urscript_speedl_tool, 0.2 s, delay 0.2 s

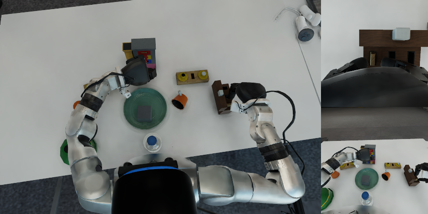R 267 631 209, -26 97 -4, -15 0 99, 20, tips -22 68 121, -22 102 122, -53 48 55. L -71 623 337, 5 82 57, 100 0 -8, 21, tips 24 67 121, 28 104 117, 58 47 55. Camera 725, 0 96 29, 100 0 0

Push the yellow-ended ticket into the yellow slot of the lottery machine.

speedl(in_tool([0.000, 0.000, 0.000, 0.00, 0.00, 0.00]), a=5) # right
rq_move(211) # right
set_thumb([0.000, 0.000, 0.000]) # right
set_index([0.000, 0.000, 0.000]) # right
set_middle([0.000, 0.000, 0.000]) # right
speedl(in_tool([-0.006, 0.015, 0.016, 0.12, 0.24, -0.20]), a=5) # left
rq_move(255) # left
set_thumb([0.000, 0.000, 0.000]) # left
set_index([0.000, 0.000, 0.000]) # left
set_middle([0.000, 0.000, 0.000]) # left
